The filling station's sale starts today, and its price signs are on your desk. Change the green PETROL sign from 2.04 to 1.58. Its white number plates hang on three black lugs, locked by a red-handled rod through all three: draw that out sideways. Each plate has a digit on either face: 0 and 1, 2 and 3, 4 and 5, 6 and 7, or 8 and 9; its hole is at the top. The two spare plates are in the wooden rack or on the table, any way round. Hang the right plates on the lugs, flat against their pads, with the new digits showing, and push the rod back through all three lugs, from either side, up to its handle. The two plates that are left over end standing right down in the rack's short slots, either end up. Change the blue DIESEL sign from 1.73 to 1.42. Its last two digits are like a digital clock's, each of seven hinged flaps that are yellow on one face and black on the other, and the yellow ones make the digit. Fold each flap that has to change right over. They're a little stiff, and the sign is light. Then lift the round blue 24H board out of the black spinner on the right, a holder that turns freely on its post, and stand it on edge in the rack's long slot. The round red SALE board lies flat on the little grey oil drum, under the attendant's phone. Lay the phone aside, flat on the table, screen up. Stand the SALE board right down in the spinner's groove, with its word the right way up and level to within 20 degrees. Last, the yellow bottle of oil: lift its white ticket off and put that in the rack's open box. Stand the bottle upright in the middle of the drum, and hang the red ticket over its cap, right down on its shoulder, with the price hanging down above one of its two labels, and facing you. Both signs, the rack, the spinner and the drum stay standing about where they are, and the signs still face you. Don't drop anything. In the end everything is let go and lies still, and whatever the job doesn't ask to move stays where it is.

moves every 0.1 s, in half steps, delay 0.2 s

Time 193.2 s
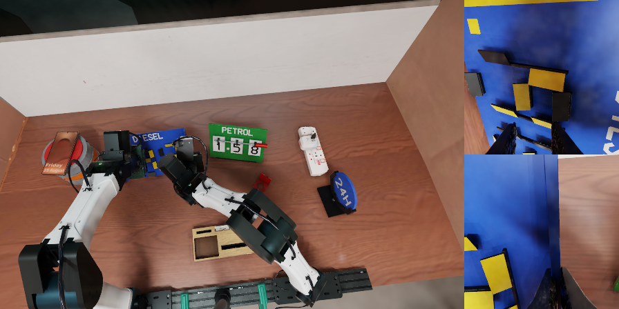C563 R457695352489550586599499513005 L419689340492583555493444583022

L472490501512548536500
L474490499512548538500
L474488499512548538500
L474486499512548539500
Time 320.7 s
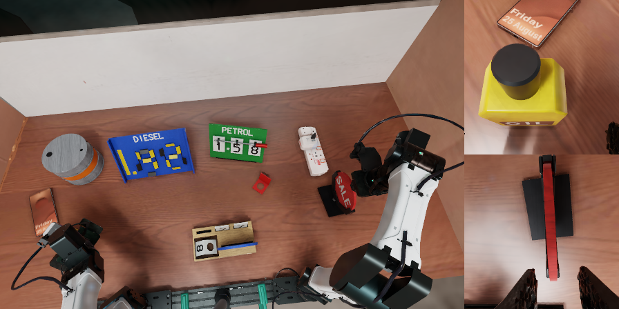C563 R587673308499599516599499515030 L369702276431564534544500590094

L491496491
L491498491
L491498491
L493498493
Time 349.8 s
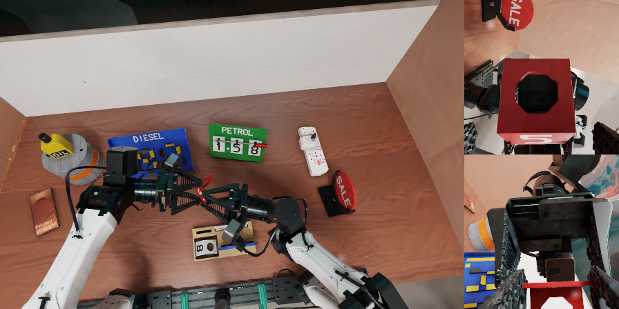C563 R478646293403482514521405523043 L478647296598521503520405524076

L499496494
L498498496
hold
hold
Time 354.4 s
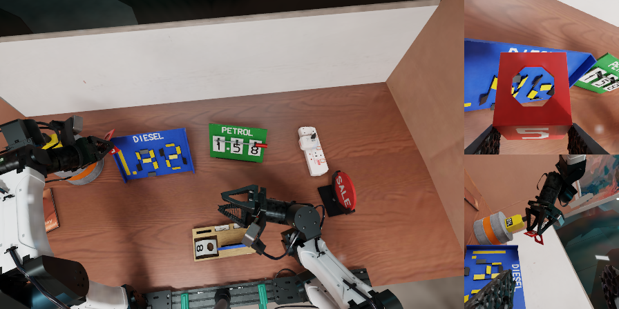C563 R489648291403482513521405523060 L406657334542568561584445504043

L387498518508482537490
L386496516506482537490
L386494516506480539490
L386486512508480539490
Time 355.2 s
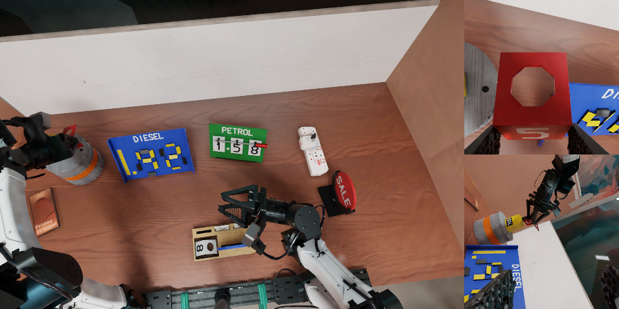C563 R489648291403482513521405523060 L376656338506572570596476517043

L397478505507476533490
L421482504503482525490
L439500502502486518490
L449512505502488514490
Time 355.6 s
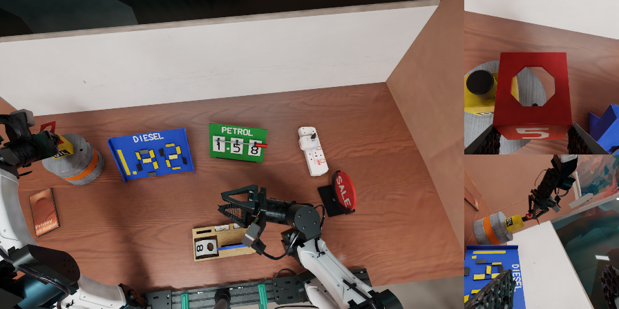C563 R489648291403482513521405523060 L363654339488569571596491525043

L456524501501490510490
L462540494495490506490
L466542494494490503490
L466536494496492504490
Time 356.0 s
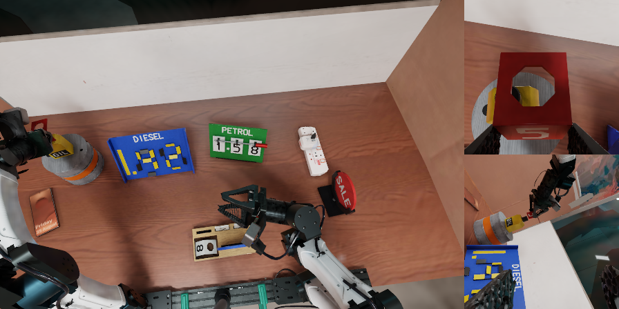C563 R489648291403482513521405523060 L358654341481566573596497528043

L468534497496492504490
L468534495496492504490
L470536495496492504490
L472532495496492502490
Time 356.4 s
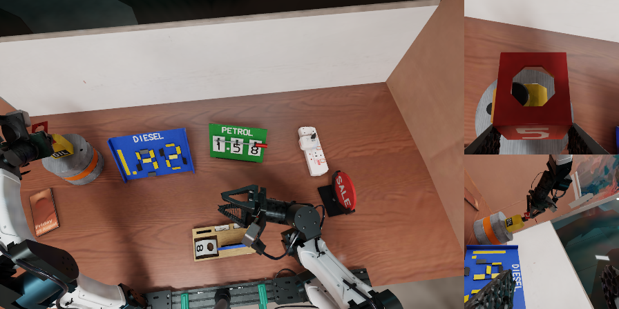C563 R489648291403482513521405523060 L356657341478566572595498530043

L475526493496494502490
L477520493498494502490
L477518493498494502490
L479518494498494502490
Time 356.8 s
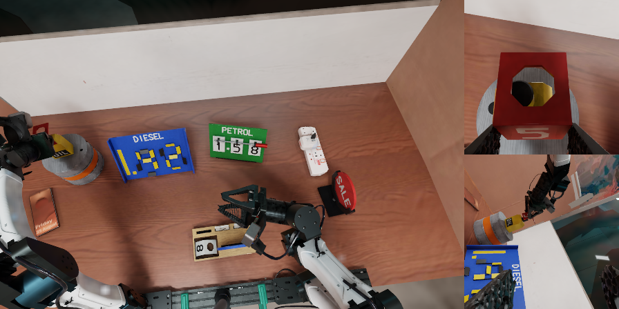C563 R489648291403482513521405523060 L355659341477567571595499531043

L479516494
L483516494
L490512497
L496506500
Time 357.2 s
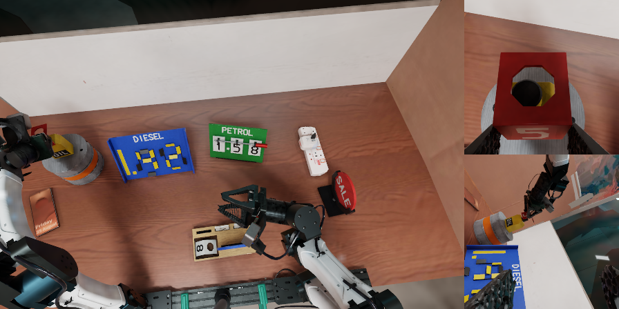C563 R489648291403482513521405523060 L353660340476567570595500533043

hold
hold
hold
hold
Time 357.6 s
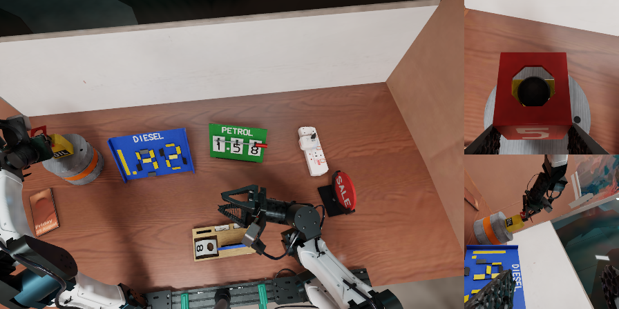C563 R489648291403482513521405523060 L353661340475567570594501534043

L500504500
L500508500
L502512502
L502512502
L502506500
L502504500
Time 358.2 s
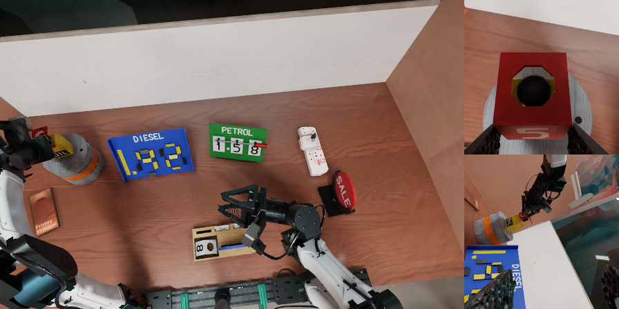C563 R489648291403482513521405523060 L352662340475567570594501534043

hold
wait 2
L502504502
L502510502
L502514500
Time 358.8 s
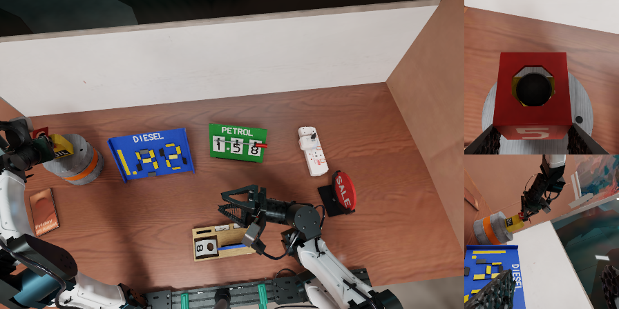C563 R489648291403482513521405523060 L352663340475567570594501534043

L504514500
L504512500
L502512500
L504506500
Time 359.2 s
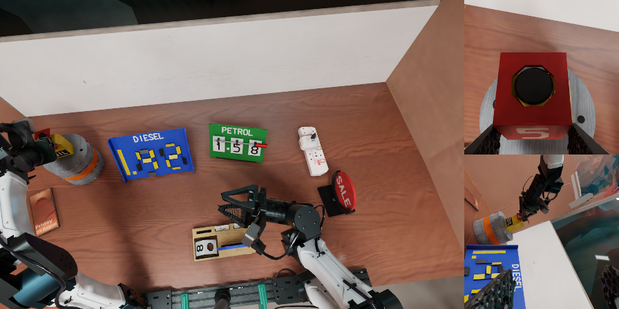C563 R489648291403482513521405523060 L352666340475567570594501534043

L504502500
L502496502
L502496502
L504496502
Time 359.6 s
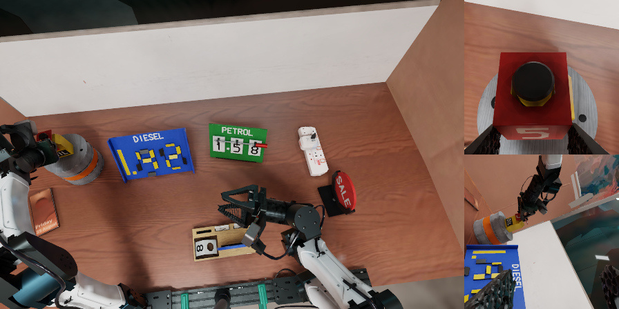C563 R489648291403482513521405523060 L352667340475567569594501534043

L502496502
L502496502
L502496502
L502496502
L502496502
L502496502
L502496502
L502496502
L504502502
L502508502
L502514502
L504524498
L504522496
L504518496
L504510498
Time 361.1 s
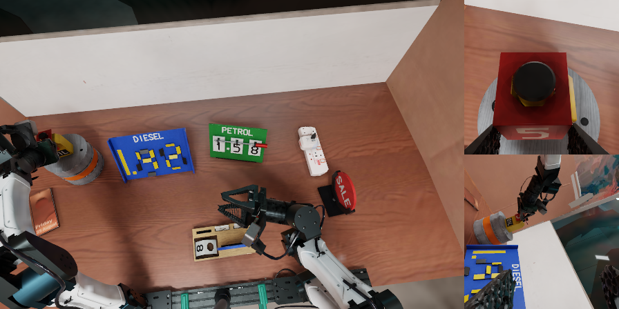C563 R489648291403482513521405523060 L352668340474566570594501534043

L502510498
L502510498
L504508498
L504508498
L502504498
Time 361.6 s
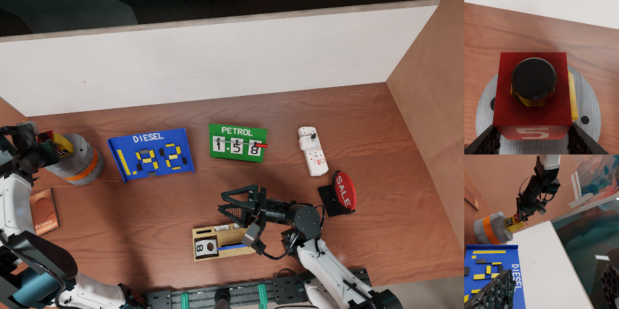C563 R489648291403482513521405523060 L352669340474567570594501534043

hold
L503488494500500500516
L501478490502500502516
L504468480502500502511
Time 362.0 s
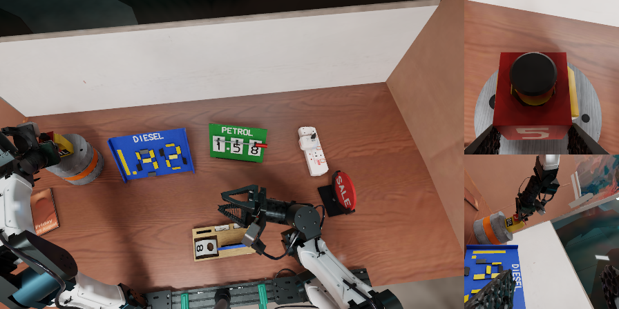C563 R489648291403482513521405523060 L352670340474567570594501534045

L509458469
L517436452
L521416436504498504500
L519412432506500505500
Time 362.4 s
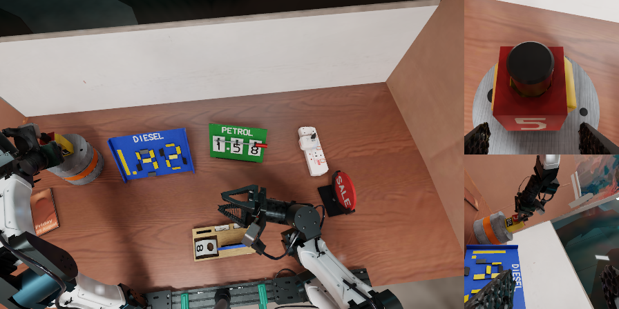C563 R489648291403482513521405523060 L354670338475569568594500534058

L517420433506502505500
L511450455
L509472475
L505484487
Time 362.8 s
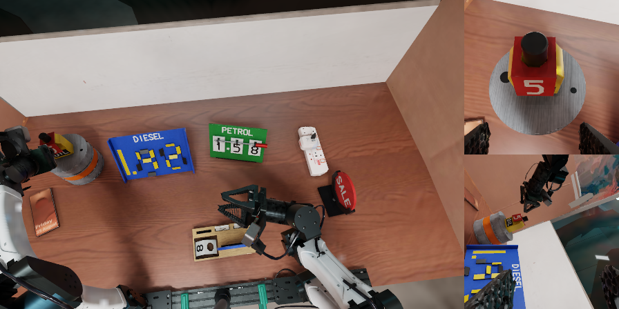C563 R489648291403482513521405523060 L357659329473568568593501536058

L505488488
L503484488
L503484488
L503484490
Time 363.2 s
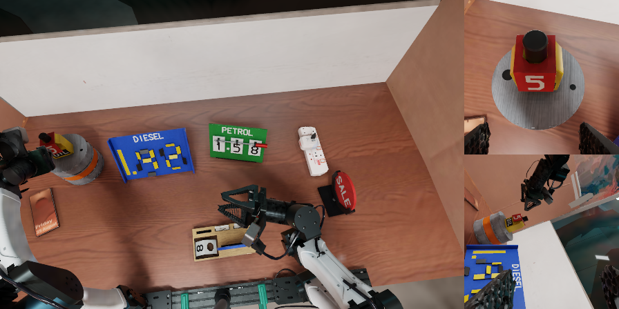C563 R489648291403482514521405523060 L357658328474568568594501535058

L505484494
L504490498
hold
hold
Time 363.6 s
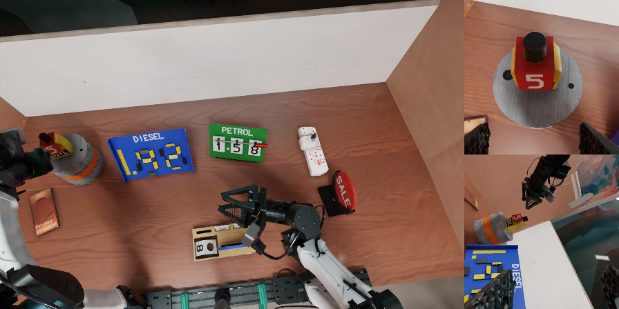C563 R489648291403482514521405523060 L358656327474567570594501534058

hold
hold
hold
hold
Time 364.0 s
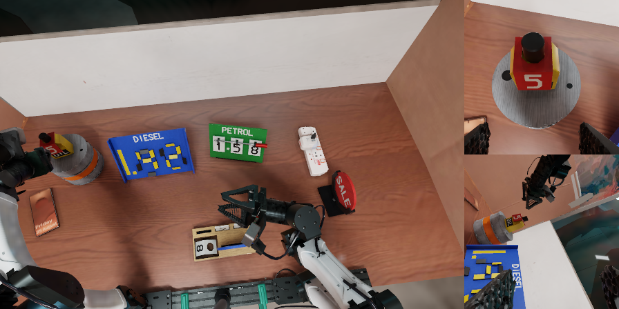C563 R489648291403482514521405523060 L358656327475567570594501533058

hold
hold
hold
hold
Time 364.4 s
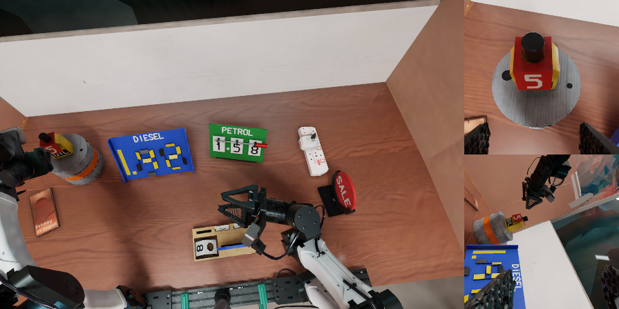C563 R489648291403482514521405523060 L358656327475567570594501533058

hold
hold
hold
hold
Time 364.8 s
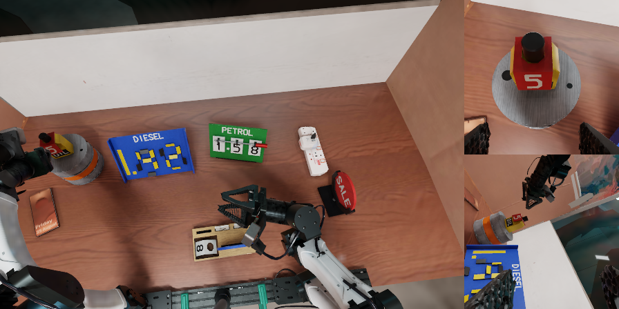C563 R489648291403482514521405523060 L358656327475567570594501533058

done
